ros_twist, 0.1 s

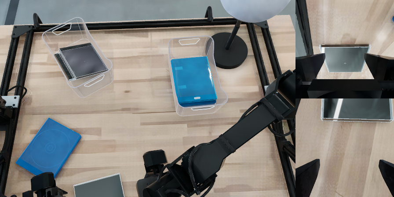R -256 -17 53, -10 45 -89, 98 21 0, 71. L -292 222 53, 10 -43 -90, 98 21 1, 77. Camera -309 -14 808, 41 -1 -91, -4 -100 -1

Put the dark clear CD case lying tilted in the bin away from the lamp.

right_twist: {linear: {x: 0.000, y: 0.000, z: 0.000}, angular: {x: 0.00, y: 0.00, z: 0.00}}
right_gripper: {position: 0.070}
left_twist: {linear: {x: -0.006, y: -0.003, z: -0.085}, angular: {x: -0.01, y: -0.04, z: 0.01}}
left_gripper: {position: 0.078}
